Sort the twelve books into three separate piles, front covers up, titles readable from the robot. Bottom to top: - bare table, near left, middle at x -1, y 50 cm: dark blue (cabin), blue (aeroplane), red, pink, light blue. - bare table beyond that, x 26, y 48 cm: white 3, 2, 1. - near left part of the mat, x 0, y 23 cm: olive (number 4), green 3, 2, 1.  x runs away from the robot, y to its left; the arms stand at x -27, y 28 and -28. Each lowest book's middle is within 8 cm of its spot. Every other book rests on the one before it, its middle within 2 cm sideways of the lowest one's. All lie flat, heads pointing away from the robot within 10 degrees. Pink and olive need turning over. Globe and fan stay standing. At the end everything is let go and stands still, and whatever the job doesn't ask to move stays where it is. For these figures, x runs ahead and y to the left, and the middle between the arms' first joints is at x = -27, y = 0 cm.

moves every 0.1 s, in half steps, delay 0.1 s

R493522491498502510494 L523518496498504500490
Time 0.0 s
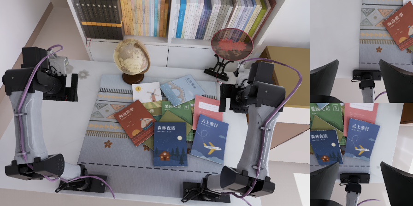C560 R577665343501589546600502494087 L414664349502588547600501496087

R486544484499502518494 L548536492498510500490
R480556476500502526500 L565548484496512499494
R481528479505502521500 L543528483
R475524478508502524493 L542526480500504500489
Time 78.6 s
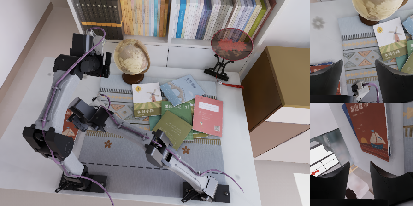C560 R407708344437568537558573465042 L443670389514572567598499481069

R504524499
R502516498
R502508498
R500506498
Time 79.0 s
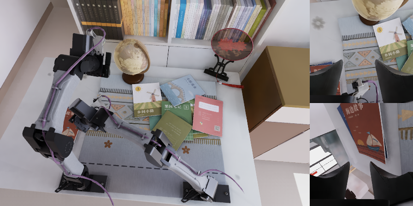C560 R408711344438570536559572464042 L443670389514572567598499481069

R500504498
hold
hold
R500502502511488498500
R500506502519476495500
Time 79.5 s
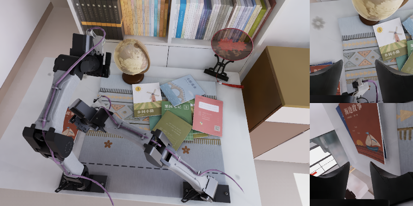C560 R408712344438570536561572466042 L443670389514572567598499481069

R501506504527466494494
R501502506532462493494
R503498505534460493494
R501490504537458496500
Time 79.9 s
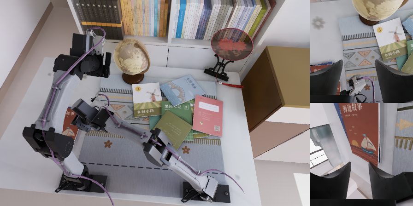C560 R407715345434567534567573487035 L443670389514572567598499481069

R504494501537456494495
R504484503539456494500
R501472506541456499495
R501472506541458499500
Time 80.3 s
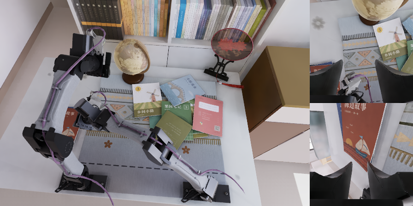C560 R407718346430564531570571510030 L443670389514572567598499481069

R505476505541458499495
R503472507542458501500
R503468507542458501495
R501458508542458503500
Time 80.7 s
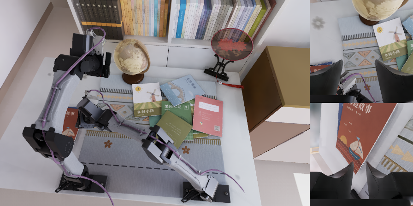C560 R408722348426562528568565535024 L443670389514572567598499481069

R501456508544458503495
R501460508544460503500
R501464508544460503494
R499460508546460505500
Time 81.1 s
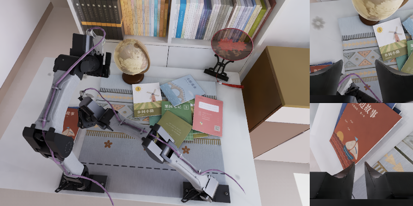C560 R408723349422558524559556558018 L443670389514572567598499481069

R498458510546460505495
R501462508546462505500
R498458510547462508495
R500462510548462506500
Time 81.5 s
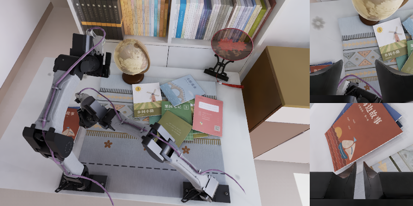C560 R408725351418553520546543578012 L443670389514572567598499481069

R498456510547462508500
R496454512547462510500
R498458512547462510500
R498462510547464510500
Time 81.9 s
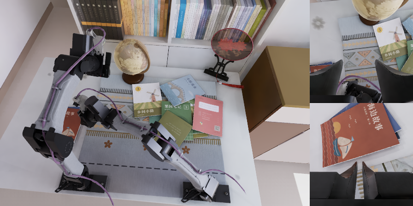C560 R408725353414548515530526592010 L443670389514572567598499481069

R496464510547464510491
R497468508547464508491
R491492505537474508500
R490520500523482506500
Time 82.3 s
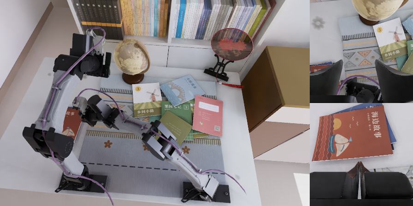C560 R408724355410542511515507599000 L443670389514572567598499481069

R490542496512490502500
R495542495504494501500
R497530493
R497506493
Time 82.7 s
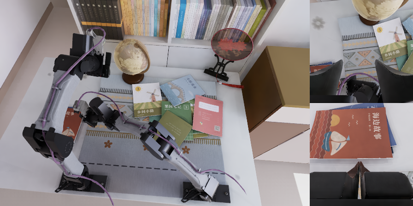C560 R407731355410542510512503599000 L443670389514572567598499481069

R491504494
R490514496
R490524496
R493528495
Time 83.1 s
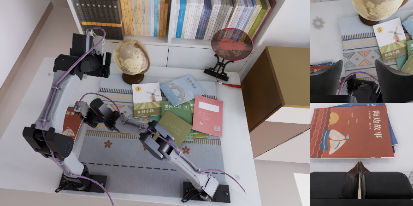C560 R407733355409541510512503599000 L443670389514572567598499481069

R491518494
R489508494
R488502496504496503500
R488504496
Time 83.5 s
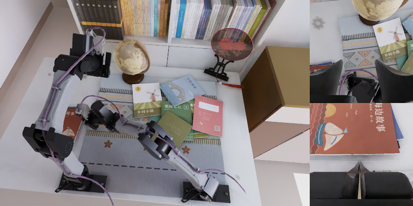C560 R407738355410542510512503599000 L443670389514572567598499481069

R487504496503496505500
R487498496503496505500
R489498494
R489498494
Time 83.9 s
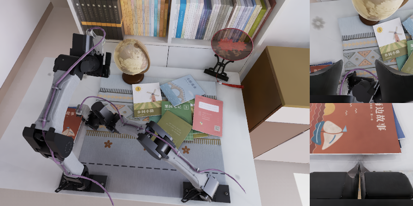C560 R407739355409541510512503599000 L443670389514572567598499481069

R489498494
R489498494
R489498494
R491498494
R492498497
R496498499
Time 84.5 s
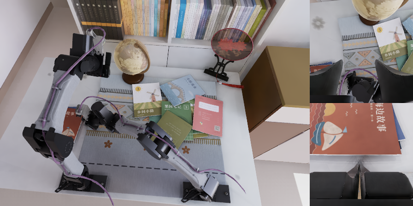C560 R406739355409541509511502599000 L443670389514572567598499481069

hold
R490498500
R482498501
R482498501
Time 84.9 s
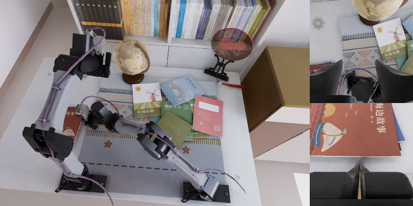C560 R405739356409540509511502599000 L443670389514572567598499481069

R482498497
R482496497
R482496497
R480498497
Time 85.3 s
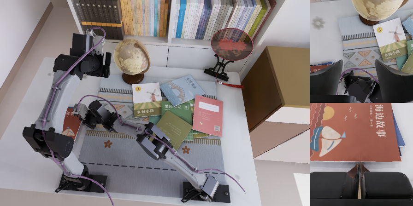C560 R402739357409540508510502599000 L443670389514572567598499481069

R482496497
R487496496
R491496494
R493496495
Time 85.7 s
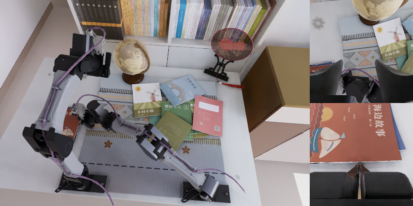C560 R401739357409540508510502600000 L443670389514572567598499481069

R495498495
R495498493
R495496493
R497498495
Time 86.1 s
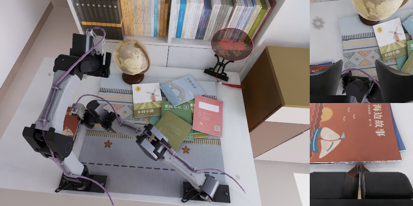C560 R400739357409540509510501599000 L443670389514572567598499481069

R497498495
R497498495
R497498495
R499498496
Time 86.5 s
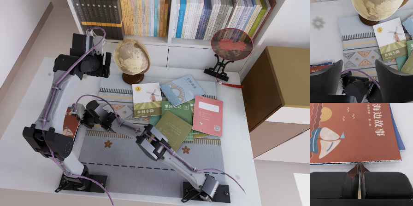C560 R400739357409541510511501599000 L443670389514572567598499481069

R499498496
R499498496
R499498496
R499498496
R499498496
R499498496
R499498496
R499498496
R499498496
R499498496
R499498496
hold
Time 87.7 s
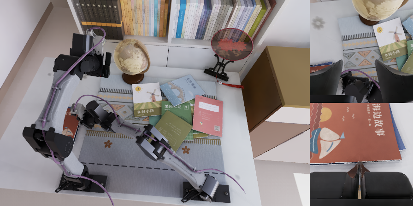C560 R400739356409541510511502599000 L443670389514572567598499481069

hold
R503498505
R503498507
R503498507
R512494504
R520488503
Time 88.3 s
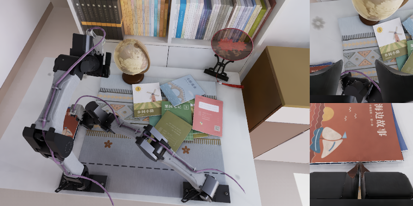C560 R400739356409540509511502599000 L443670389514572567598499481069

R528464503
R534438504
R529394509
R522352514503504505500
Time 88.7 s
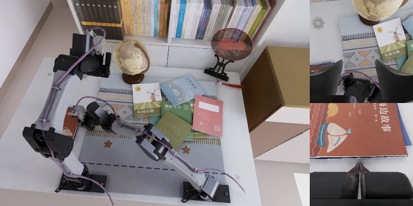C560 R403738352411545506509505599000 L443670389514572567598499481069

R509356520509504510500
R504352525512504514500
R504360527510504512500
R504358527510504512500
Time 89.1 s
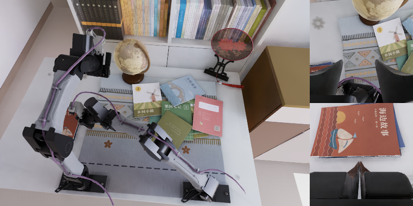C560 R405728351412547504509507599000 L443670389514572567598499481069

R501340531514504516500
R499354530514506516500
R501372531515506517500
R503396531514506516500
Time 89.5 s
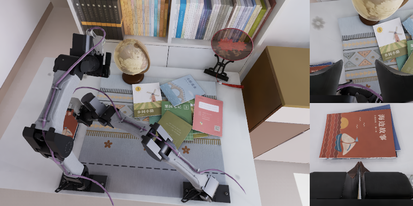C560 R404718351411546504508507599000 L443670389514572567598499481069

R505412529512506514500
R506416527512506512500
R506418527512506512500
R506422527510506512500
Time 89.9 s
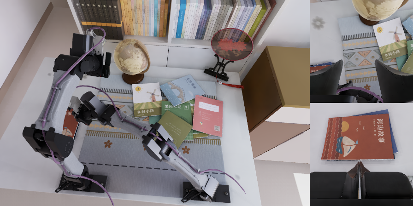C560 R404715351411545505508506599000 L443670389514572567598499481069

R504442525509504510500
R503470519505504505500
R501500508
R500516500
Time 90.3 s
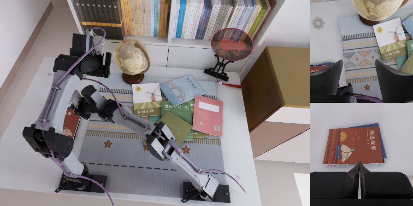C560 R405706355409539509511502599000 L443670389514572567598499481069

R498516498
R499516496
R499516496
R499516496
R499516496
R499514496
R499514496
R500514498
R500514498
R500514500
R500514500
R500512500
R500512500
R500512498
R500512500 L473514504491498505495
R500512500 L444528507482494509495
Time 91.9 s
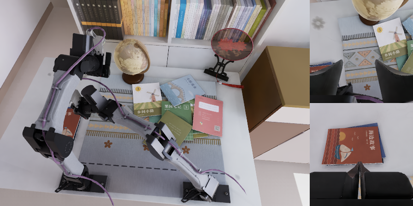C560 R405706355409540509511502599000 L442670389514573567598499481067

R500512500 L423534514478492513500
R500510500 L414526516480492513493
R500510498 L415518512484494514493
R500508498 L416514508484496514500
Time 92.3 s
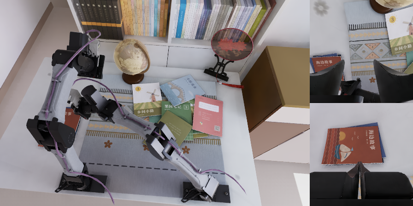C560 R405707355409540509511502599000 L430679389506584553599502486058

R500504500 L413516502484496512493
L413520500484496512494
L412522496482496509500
L415522488483498507493
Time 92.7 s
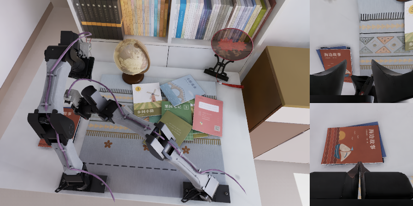C560 R405707355409540509511502599000 L417684387500591542599505489052

L415524484485498508493
L418524480485498508500
L420526471485498506494
L423532463483498505494
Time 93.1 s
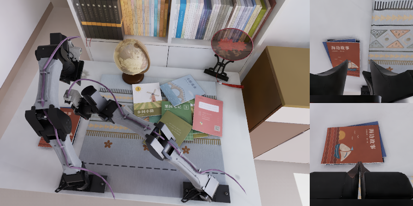C560 R405707355409540509511502599000 L404689384496594533599507492043

L424538457483498503500
L429538448483498503493
L432532444487498504493
L434522443491498505500
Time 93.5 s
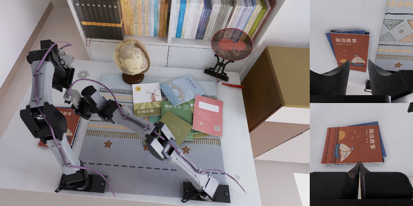C560 R405707355409540509511502599000 L392700375496598519600505495034

L440510435495498505494
L442502432499498506494
L447500428501498506500
L451504425501498506494
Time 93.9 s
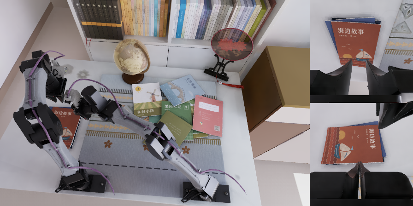C560 R405707355409540509511502599000 L385705366495599515600505497028

L456508422501498506494
L460510423501500506500
L466510422503500507493
L471510420503500507494
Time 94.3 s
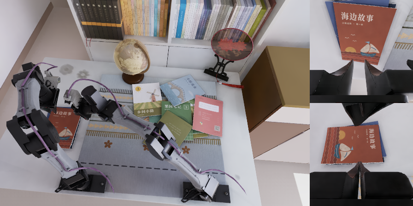C560 R405707355409540509511502599000 L379710353494599513600506499020

L475510419503498509500
L479512418505498509494
L485514417505498509494
L488514415505498509500
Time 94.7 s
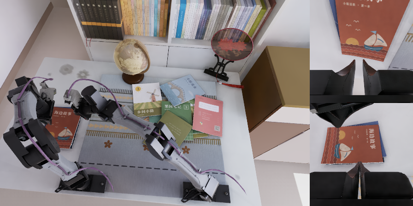C560 R405707355409540509511502599000 L376715340492599514600508502012

L491514417505498509500
L497516418504498511500
L499518419504500511500
L505520420504500511488
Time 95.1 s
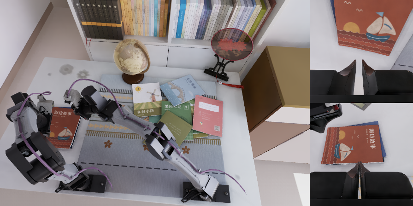C560 R405707355409540509511502599000 L377720326488598515599512505012

L507520420502498511488
L511522423502498511500
L503540454502500511500
L499552482501502508500
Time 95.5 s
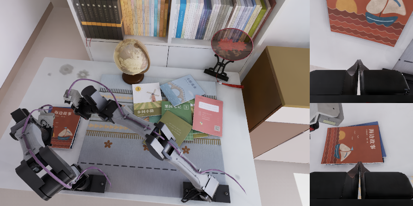C560 R405707355409540509511502599000 L378725315482597517598517507000

L499556496
L503538494
L503518494
L498504498
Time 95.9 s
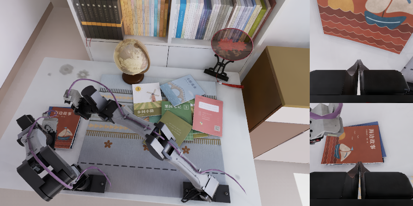C560 R405707355409540509511502599000 L378733314482597517598517507000

L498514502
L500526502
L502532500
L504526499
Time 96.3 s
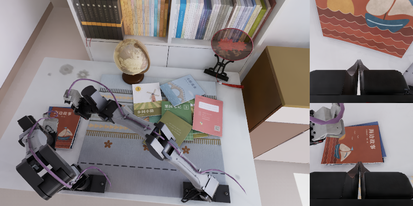C560 R405707355409540509511502599000 L378736315481597517598518507000

L502522500
L502518500
L502518500
L504518501
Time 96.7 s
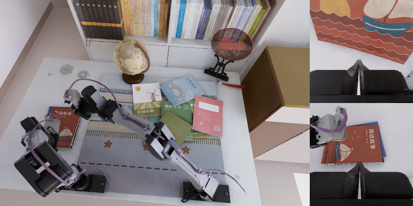C560 R405707355409540509511502599000 L378739315481597517598518506000

L504518501
L504514501
L502510498
L502504500
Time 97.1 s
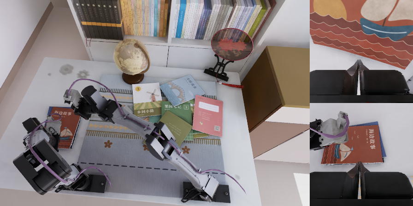C560 R405707355409540509511502599000 L378742315482597517598518506000

hold
hold
L503502509
L503502517
L501500516
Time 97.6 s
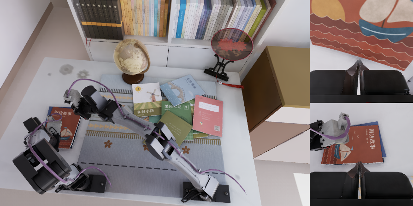C560 R405707355409540509511502599000 L379742316482597516598517505000

L497494520
L492492523
L492492525
L493490529
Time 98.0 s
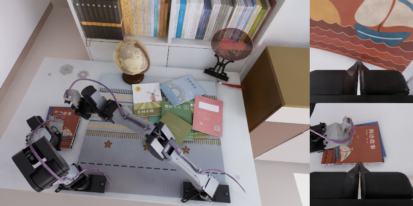C560 R405707355409540509511502599000 L379743317481597514598518506000

L495490534506498499500
L495490534508500499500
L495490532508500499500
L495490530508500499500
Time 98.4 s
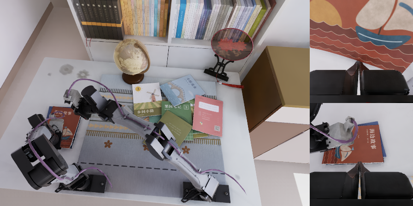C560 R405707355409540509511502599000 L379743318481597512598519506000

L495490530509500497500
L495490528509500497500
L496490526511502498500
L496490526510502500500
